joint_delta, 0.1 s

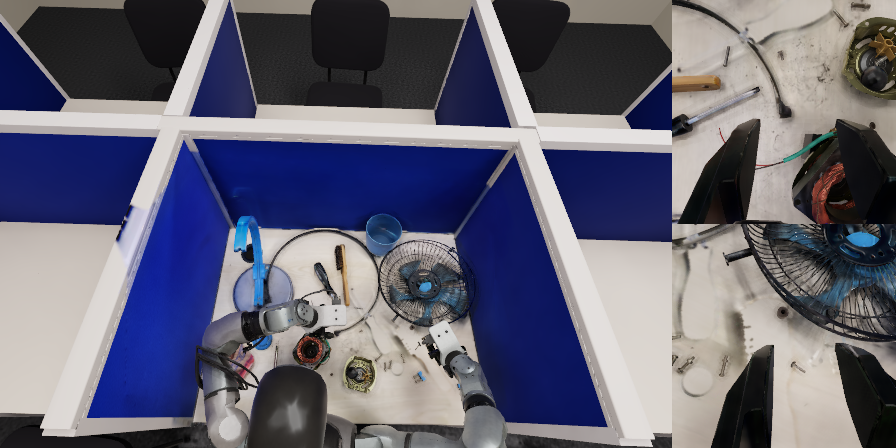R joints -25 -119 58 -12 85 -8 23, 248 -310 142, 60 21 -77, 47 -88 13, 33. L joints -92 39 -61 -9 -64 69 -24, 261 -38 142, 4 -52 -85, -100 -8 0, 44. Camera 56 -48 1059, 49 2 -87, 7 -100 1

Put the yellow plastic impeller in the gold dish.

done
